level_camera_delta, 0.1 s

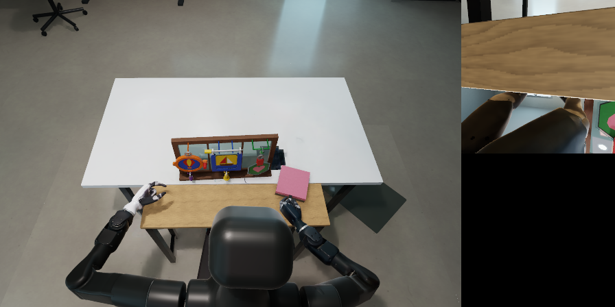R 293 1169 531, 27 25 93, -96 0 28, 27, tips 1 90 168, 1 138 182, -12 97 120, -32 101 120, -51 103 118. L -266 1046 514, 99 1 11, -11 12 99, 26, tips -13 110 156, -14 160 161, 5 116 106, 20 117 104, 41 119 104. Camera 1200, 1 83 56, 100 -1 0

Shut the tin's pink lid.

R498498493500500500506t500500500i500500500 L500500500500500500505t500501500i500499500m500500500
